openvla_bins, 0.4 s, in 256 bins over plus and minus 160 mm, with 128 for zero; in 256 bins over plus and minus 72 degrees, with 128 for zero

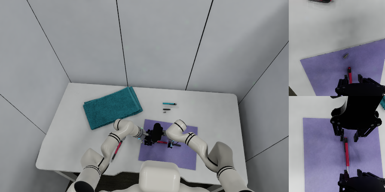R 148 263 1309, 0 35 94, 20 -92 34, 32. L 49 252 1309, 46 38 81, 27 -92 28, 32. Camera 1316, -1 -48 -87

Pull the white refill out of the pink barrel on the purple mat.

127 130 129 129 128 125 114 130 127 129 126 126 123 112
